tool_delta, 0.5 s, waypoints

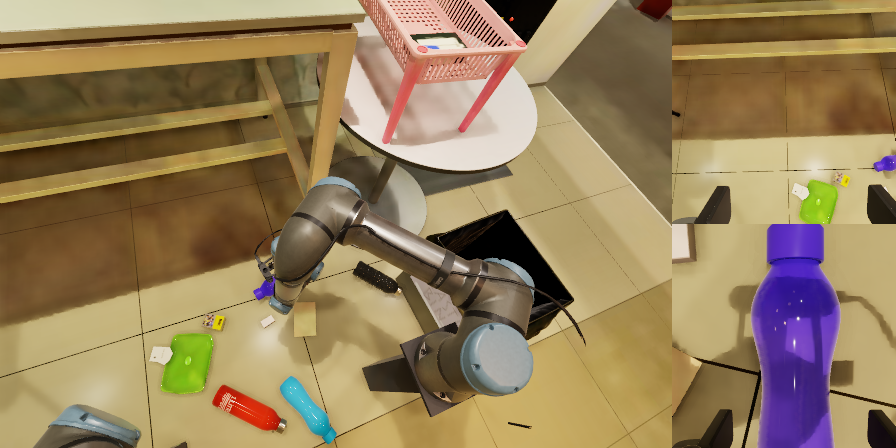R -28 1282 432, 0 100 1, -57 0 82, 87. L -523 341 109, -17 88 45, 94 1 33, 88. Camera 1394, 13 87 47, 99 -15 0

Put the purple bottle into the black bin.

R500499578500500500501
